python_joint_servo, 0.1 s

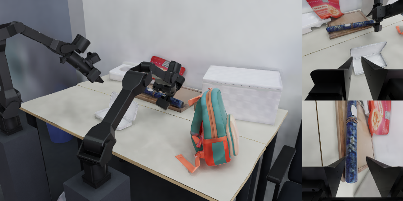R joints 10 152 123 -12 -14 -75, 656 -90 72, 67 37 -64, 72 -13 68, 53. L joints -10 89 56 -14 11 11, 403 148 178, 63 -30 -72, -42 -91 1, 21. Camera -426 -775 601, 73 55 -40, 60 -80 0
right.servo_j([0.182, 2.657, 2.147, -0.209, -0.247, -1.306])
right.gripper.move(0.053)
left.servo_j([-0.167, 1.560, 0.975, -0.241, 0.191, 0.183])
left.gripper.move(0.021)

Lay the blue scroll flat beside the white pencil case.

right.servo_j([0.199, 2.700, 2.194, -0.210, -0.237, -1.295])
right.gripper.move(0.054)
left.servo_j([-0.150, 1.543, 1.017, -0.330, 0.201, 0.208])
left.gripper.move(0.027)
